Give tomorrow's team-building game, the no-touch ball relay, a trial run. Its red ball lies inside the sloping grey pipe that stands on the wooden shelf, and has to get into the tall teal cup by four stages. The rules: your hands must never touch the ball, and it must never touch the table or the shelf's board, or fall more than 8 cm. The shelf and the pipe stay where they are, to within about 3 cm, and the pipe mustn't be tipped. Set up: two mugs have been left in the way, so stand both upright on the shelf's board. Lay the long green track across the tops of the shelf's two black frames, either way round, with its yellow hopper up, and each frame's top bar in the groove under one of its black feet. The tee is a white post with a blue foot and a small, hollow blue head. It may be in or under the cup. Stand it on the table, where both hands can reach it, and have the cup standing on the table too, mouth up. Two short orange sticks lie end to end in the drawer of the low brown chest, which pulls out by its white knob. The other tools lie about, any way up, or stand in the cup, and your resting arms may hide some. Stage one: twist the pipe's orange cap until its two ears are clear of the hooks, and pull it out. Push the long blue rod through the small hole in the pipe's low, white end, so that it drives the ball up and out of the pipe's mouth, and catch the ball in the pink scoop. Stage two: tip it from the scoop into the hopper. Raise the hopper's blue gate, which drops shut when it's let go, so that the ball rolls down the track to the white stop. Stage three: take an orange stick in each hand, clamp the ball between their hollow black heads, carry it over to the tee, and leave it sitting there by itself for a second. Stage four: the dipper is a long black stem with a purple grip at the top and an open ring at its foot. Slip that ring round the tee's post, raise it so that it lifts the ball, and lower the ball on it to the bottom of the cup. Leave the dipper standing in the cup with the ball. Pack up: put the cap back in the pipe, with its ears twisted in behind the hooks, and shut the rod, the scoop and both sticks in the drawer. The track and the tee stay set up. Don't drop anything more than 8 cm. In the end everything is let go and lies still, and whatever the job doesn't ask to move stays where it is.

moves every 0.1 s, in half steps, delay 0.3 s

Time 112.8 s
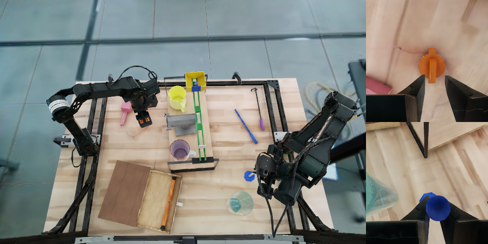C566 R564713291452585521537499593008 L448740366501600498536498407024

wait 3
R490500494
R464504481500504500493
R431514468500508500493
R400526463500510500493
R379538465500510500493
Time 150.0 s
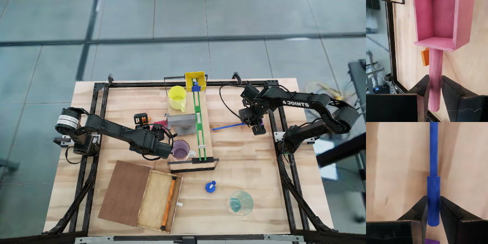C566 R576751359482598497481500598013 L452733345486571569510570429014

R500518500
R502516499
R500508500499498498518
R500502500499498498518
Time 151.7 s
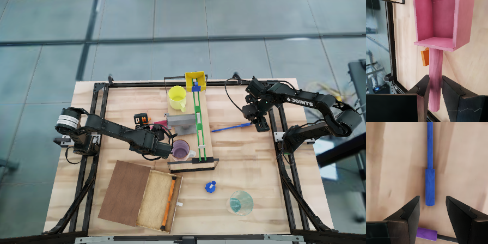C566 R579746360476597493481502598030 L452733345486571569510570429014

R510506506494500526506
R509506504493500525500
R507506500494498522500
R507506500496500521500
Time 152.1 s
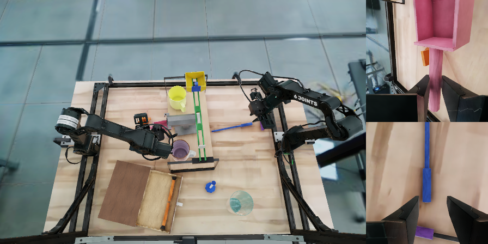C566 R581745362459590489480503598034 L452733345486571569510570429014

R508506498496500521500
R506506499497500518500
R504504500497500515500
R503504498497500515500
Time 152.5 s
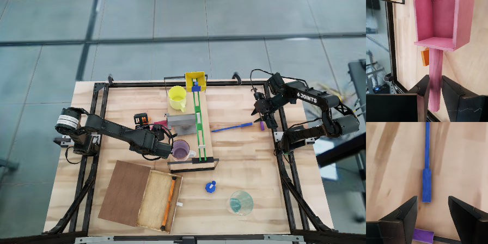C566 R583746362445582485479503598035 L452733345486571569510570429014

R503504498498500517500
R504504495498500517500
R505504497499500514500
R505504497499502514500
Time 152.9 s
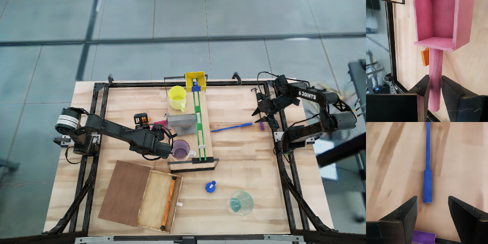C566 R584747362435575484479503598035 L452733345486571569510570429014

R502504496497502515500
R501506495498502517500
R502504496499502514500
R502502496499502514500
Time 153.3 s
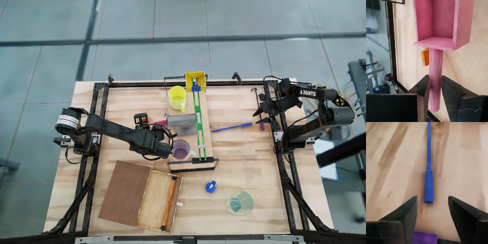C566 R585748361428567484480501598035 L452733345486571569510570429014

R501502495499500514500
R501502495499500510500
hold
hold
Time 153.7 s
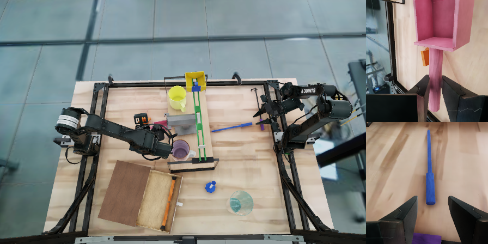C566 R586749360421559485481500598035 L452733345486571569510570429014

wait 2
R493508500
R485514497
R480516498
R479516496
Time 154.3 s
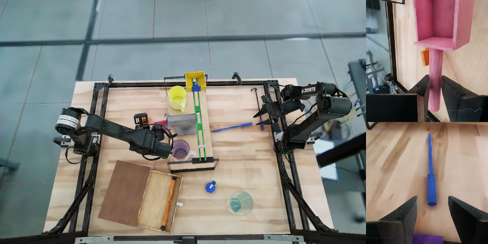C566 R585749360419556484481500598035 L452733345486571569510570429014

R479516496
R479516496499502498500
R480516498
R479516496
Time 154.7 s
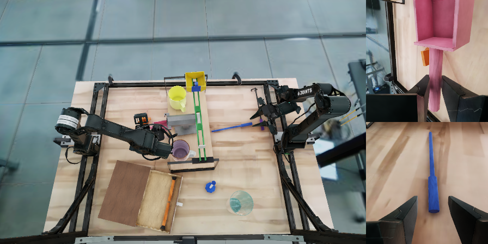C566 R582753359419556484481500598035 L452733345486571569510570429014

R481512499
R485512497
R491506500501500502464
R498502501503500501464
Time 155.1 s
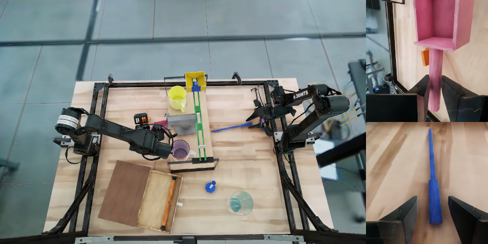C566 R578756358419557485481500598035 L452733345486571569510570429014

R500500500500500500477
R500500500500500500487
R500500500500500500488
R501500502500500500488
